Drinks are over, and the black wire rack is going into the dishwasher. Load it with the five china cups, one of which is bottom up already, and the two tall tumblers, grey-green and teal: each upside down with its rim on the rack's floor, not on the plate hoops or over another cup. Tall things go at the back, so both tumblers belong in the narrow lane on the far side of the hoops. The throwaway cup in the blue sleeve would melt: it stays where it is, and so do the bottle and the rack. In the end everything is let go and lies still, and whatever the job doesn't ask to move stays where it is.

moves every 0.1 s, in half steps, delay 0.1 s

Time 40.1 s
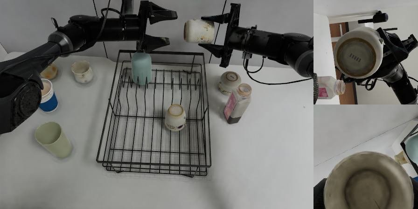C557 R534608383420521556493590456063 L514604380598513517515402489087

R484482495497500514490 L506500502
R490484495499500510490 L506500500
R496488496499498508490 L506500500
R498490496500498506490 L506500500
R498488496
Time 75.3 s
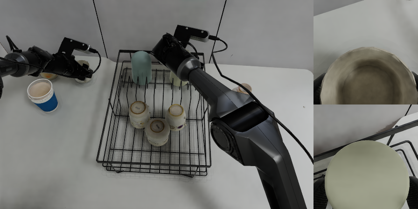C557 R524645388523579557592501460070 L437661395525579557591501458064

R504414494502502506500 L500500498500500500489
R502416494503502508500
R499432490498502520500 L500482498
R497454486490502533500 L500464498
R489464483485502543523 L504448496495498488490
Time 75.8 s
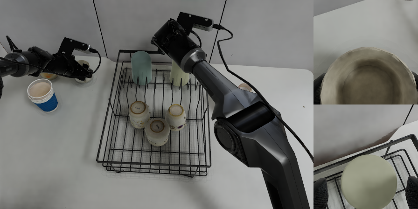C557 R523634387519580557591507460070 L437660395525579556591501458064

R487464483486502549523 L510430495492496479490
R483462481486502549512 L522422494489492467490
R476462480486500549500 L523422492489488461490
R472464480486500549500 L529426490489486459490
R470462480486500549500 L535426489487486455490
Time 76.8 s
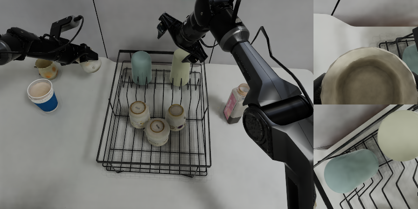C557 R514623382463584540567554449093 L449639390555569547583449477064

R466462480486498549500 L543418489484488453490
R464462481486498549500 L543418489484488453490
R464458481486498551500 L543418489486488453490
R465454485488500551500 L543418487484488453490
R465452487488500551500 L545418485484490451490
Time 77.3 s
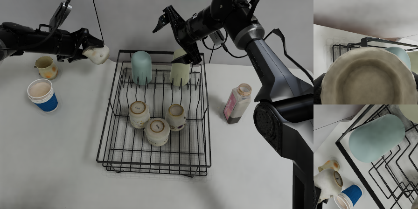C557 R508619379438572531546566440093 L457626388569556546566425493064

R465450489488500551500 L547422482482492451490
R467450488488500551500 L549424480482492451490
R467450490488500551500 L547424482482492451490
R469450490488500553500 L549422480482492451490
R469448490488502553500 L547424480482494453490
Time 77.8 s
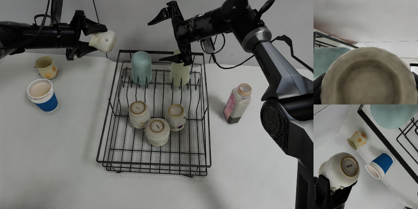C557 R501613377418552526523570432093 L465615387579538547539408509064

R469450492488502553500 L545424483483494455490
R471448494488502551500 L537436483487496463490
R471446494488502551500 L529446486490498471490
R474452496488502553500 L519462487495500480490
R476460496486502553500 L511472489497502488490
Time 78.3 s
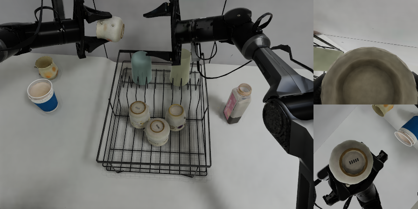C557 R495606376406525524498566425093 L470606386583525549518404520064

R474470502487502547500 L509478489502504494490
R475480508489502541500 L509482489502504496490
R480486505494500527500 L507480489502504496490
R478490502497498516500 L507482489502504496490
R478490500499496510500 L507484491
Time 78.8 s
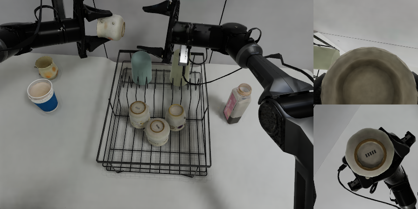C557 R492603378404506527482558421093 L471605385584524548516403520064

R478490502500496506500 L506488494
R478486504500498506500 L502496496
R478486504
R478490504
R484492501
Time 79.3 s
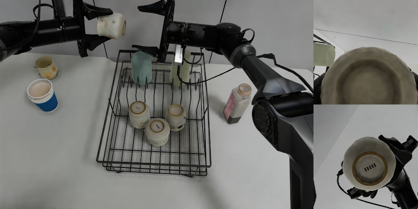C557 R488603379404505526481558421093 L472603384585523548515403520064

R490492499
R494490496
R494490496
R494490496
R494490496
R496492496
R496494498
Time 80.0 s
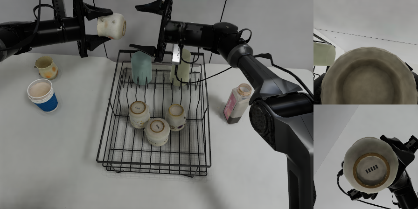C557 R487603379404505526481558421093 L472604384585523548515403520064

R498494498
R498496498
hold
hold
hold
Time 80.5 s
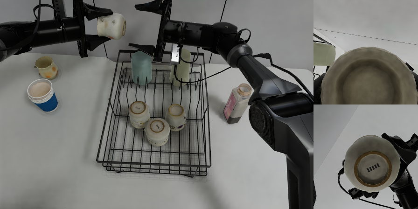C557 R487602379404504526481558421093 L472604384585523548515403520064

hold
R484502497
R470504498500500502500
R446504506
R433502517
R441502520
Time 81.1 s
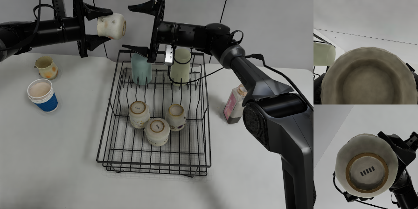C557 R481602379403502524481558421093 L472604384585523548515403519064

R455504519
R479506516500506498500
R495506514500506496500
R503506512500506496500
R505504510
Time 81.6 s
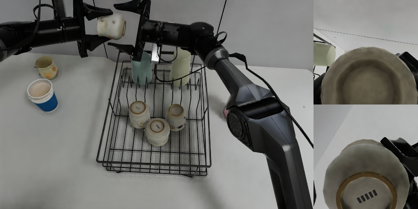C557 R473602380403502525481557420093 L472604384585523548515403519064

R505504510
R505504510
R505504508502504498463
R502502504500502500463
R502500502500500500476
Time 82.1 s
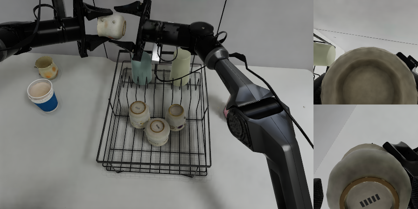C557 R473603381404503526480557420067 L472603384585523548515403519064

R502500502500500500489
R502500502500500500489
R502500502500500500489
L500500500500500500522
L500500500500500500522
L500500500500500500515
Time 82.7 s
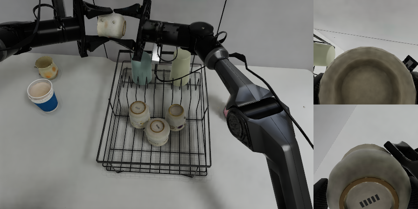C557 R473604381404503526480557420067 L472603384585523548515403519076

R500492500
R500488498
R500490498
R500494498
R510496493504498496490 L485500491
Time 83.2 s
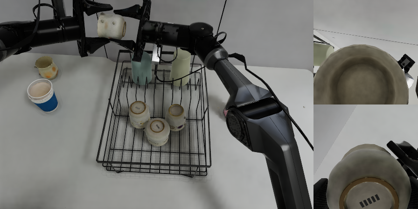C557 R473604381404503526480557420067 L472603384585523548515403519084

R519496489505496490490 L471496482
R528500474510490477490 L456496477497498510500
R537502461516486467490 L444498480495494518500
R534510445517482461490 L439508493494488531500
R529518438517482457490 L440520502491484539500
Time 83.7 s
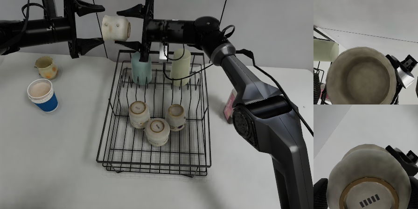C557 R477604378404513523491563423067 L466601381584527548519404520085

R521524430517480455490 L437532515489478545505
R517524429519480454490 L431536521489476547505
R510524425519478454490 L426534528491476547500
R504526421519478454490 L424534530493476547500
R500528418519476454490 L420534532495476546500
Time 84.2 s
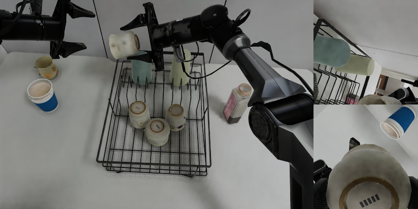C557 R483608365411543514522570432067 L454608382565555552545416531089

R502528418519478454490 L418534532495474546500
R504528417519478454490 L418532534497474546500
R506528419519478454490 L420534534497476546500
R508530421519478454490 L420536534498476548500
R510530421519478454490 L422540534495476546500
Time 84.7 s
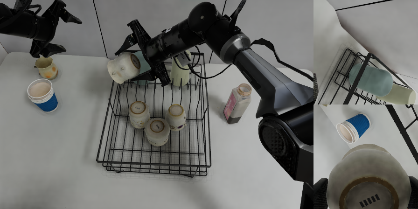C557 R483613349426567508553566447067 L439614386537573557564435542089

R510532421519480454490 L420542534497476546500
R512530423519480454490 L420542534497476546500
R512530425519482456490 L420540536499478546500
R515530429519482456490 L420538536502478548500
R515530431521482456490 L420536536502478548500
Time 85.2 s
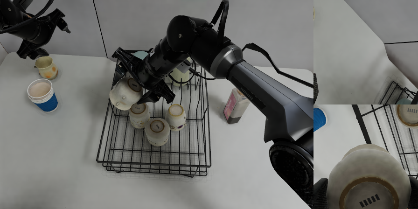C557 R485617335445583507576553462067 L426623389508583555573457553089

R515530433523482456490 L422534536503478546500
R515528435523480458490 L426534536503480546500
R515528439523480458490 L428534533503482546500
R516528445523480458490 L434534533503482546500
R518526450523482458490 L442534528503482544500
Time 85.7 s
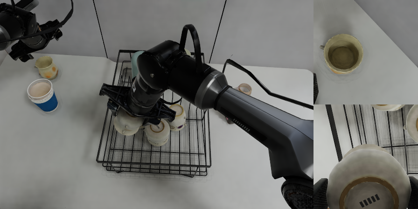C557 R487623319472595515593531482067 L410632393471581552574485565089

R518520467516488469490 L461524521502488532500
R516518479514490473490 L471522518502490528500
R513518487512490477490 L479520520504492524500
R513518489512490477490 L483522519504492522500
R509516491509494481490 L489514515503496516500
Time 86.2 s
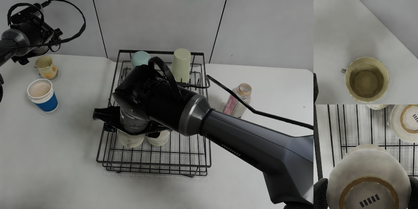C557 R488626314486596523598516492067 L403638395452574548570500571089

R508522495505496486490 L493512513505498510500
R508528499501498490490 L495510514504500506500
R506534502499498490490 L497512514
R504534502499498492490 L497516512
R502534504499498492490 L497516514
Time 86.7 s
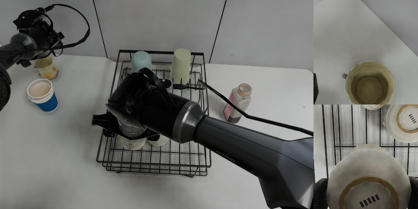C557 R488627314489597523599512494067 L403641396449572547569502572089

R500532504500498494490 L497514514
R500526504502498494490 L499510514
R502522504 L501506514506502502500
R504518504 L503500514506502502500
R504516504 L503500514506504502500
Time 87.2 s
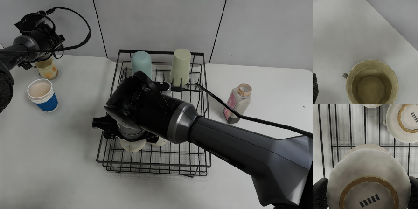C557 R488630314491597523599511494067 L402643396448572547568502573089

R504514504 L503502512
R504514504 L503502512
R502512502 L501504508
R500508500 L500504504
hold
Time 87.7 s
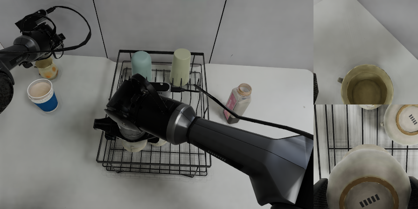C557 R489632314493597523599509494067 L402643398449570549570501572089

hold
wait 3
R498514500496500498490 L500514500
R494526502492502497490 L498526502
R494554502490502495490 L498544502
R496570502489504493490 L496556502
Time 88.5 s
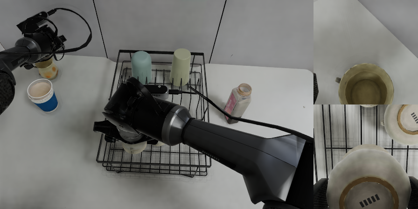C557 R488635314495597522600507494067 L402645398449570549570501571089

R498564502492504495490 L496550502
R502570506494504496490 L498546502
R505576510496504496490 L496542504
R505554510 L496526502
R505542508 L496524502
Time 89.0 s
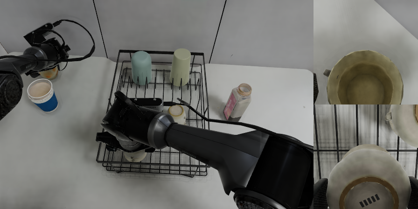C557 R488650314499599517600502494067 L402656398449571549570501571089

R505530510 L496522500
R505528510 L496516502
R507528508498502498490 L496508500
R506518506 L496502500
R506508506 L496498500
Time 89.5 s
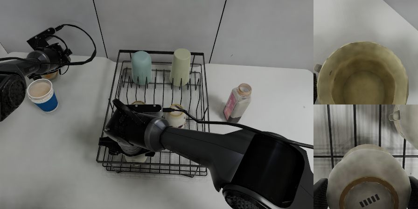C557 R488657314500599517600501494067 L402660398450571550571501571089

R504500506500502500514 L496496500
R504498506500502500512 L496498500
R502498504500502500508 L496496500500498500460
R500500502 L496496500500498500460
R498480498500500500500 L496496500500498500473
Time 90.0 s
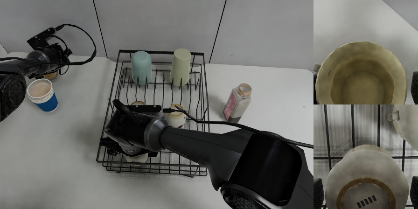C557 R488657314500599516600501493078 L402660399450571550571501571061

R498462496 L498498500500498500488
R498434498498498506500 L498498500500498500488
R502412502497500512500 L498498500500498500488
R502424500497500512500
R507432516496502524512 L498478500
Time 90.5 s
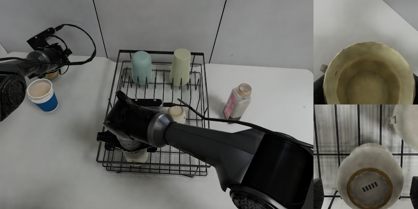C557 R487649315496599517600505493078 L402660399450571550571501571061

R514436531493502535512 L498460498
R522432547491502545506 L506442496497498488490
R522430556494504549500 L516426495498496476490
R520432559496502550500 L535424491499496464490
R520434559496502550500 L551434484499496458490
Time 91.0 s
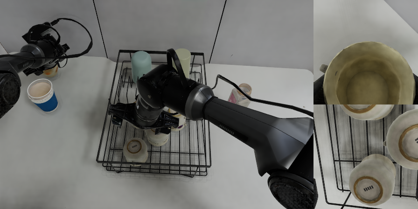C557 R492636325470595513594531488090 L404652397456577545568496573061

R513452537497500536500 L543456487498498468490
R513450537499502536500 L553464482497498466490
R515444543499502540500 L562464475497496462490
R509452533501502534500 L551466482500498470490
R513448541501502538500 L559464480497498466490
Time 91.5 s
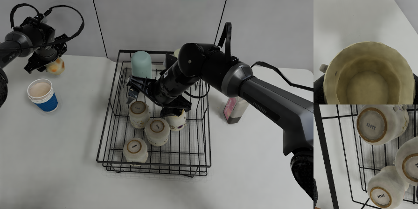C557 R496629334450586511584551484090 L412647393472587540563485576061

R516440547503502542500 L568466475497498462490
R509448533503500534500 L553472480498498470490
R513448539503502536500 L561466479499498466490
R515448541501502540500 L566466475497498462490
R508458529501500534500 L553472478498498470490
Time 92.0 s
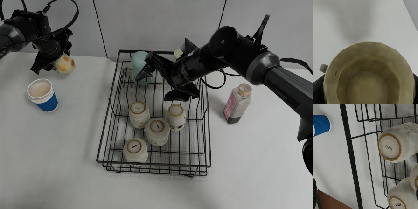C557 R500620344432572515570569482090 L423643388491593537556474579061

R513460537501500538500 L560472475495498466490
R513458543501500542500 L568472471495498462490
R506464530501498534500 L554476476496498470490
R509464535501500536500 L560472473495498466490
R509462537501500542500 L568470471495498460490
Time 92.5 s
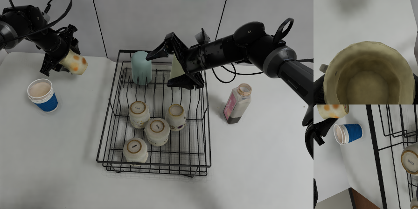C557 R504614353418554518551583479090 L435639383512594532547466582061

R502468526503498534500 L554474476498498468490
R500472524503500534500 L562472475495498466490
R492474523503500536500 L568468473495496462490
R489476515504498530500 L555474478496498470490
R477486512503498520500 L560470475495498466490
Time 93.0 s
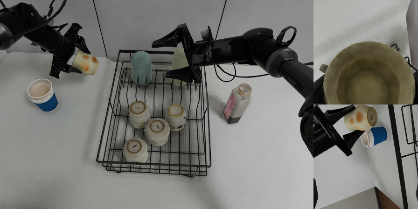C557 R504611359408534520530593478090 L447635378535589528534460585061

R463494511503498510500 L568466473495496460490
R466494507502496506500 L554472476496498468490
R474492504502498506500 L562468475495498464490
R486488501 L570466473493498460490
R492486503 L556472478496498468490
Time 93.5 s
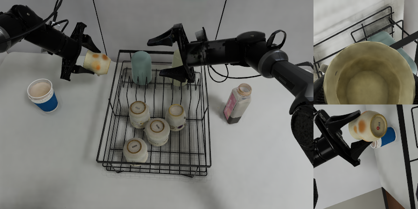C557 R501612360407532520528593478090 L458631374554581525523457588061

R492488501 L562466475493498464490
R492488501 L570464471493496460490
R492490501 L558468476496498468490
R494492500 L564466473493498466490
R496496498 L564466475493498466490
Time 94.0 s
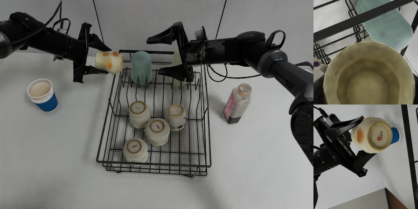C557 R501611361407530520526594478090 L467627370568569524511458590061

L558468476494498468490
L556468476496500470490
L549470478496500474490
L545472479496500476490
L539474481496500478490
